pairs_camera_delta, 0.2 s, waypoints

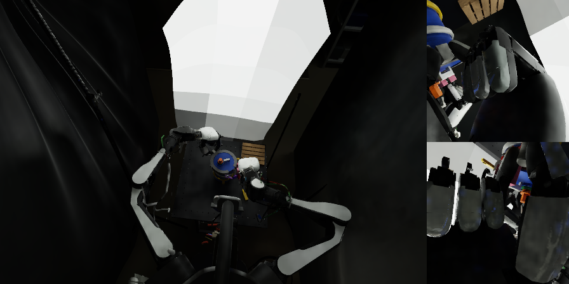R 140 175 1112, -52 43 74, -12 82 -56, 13, tips 39 91 66, 41 52 71, 22 74 4, 36 74 -10, 49 73 -28. L 2 55 1219, 40 84 36, 76 -53 38, 12, tips 24 -89 81, 24 -50 83, 23 -73 23, 40 -70 13, 57 -68 2. Camera 1168, 3 -56 -83

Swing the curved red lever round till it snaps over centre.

R: rotation rx=+0.0 ry=+0.0 rz=+0.1 grip=-13 | L: position x=+0 y=+0 z=+0 grip=-12
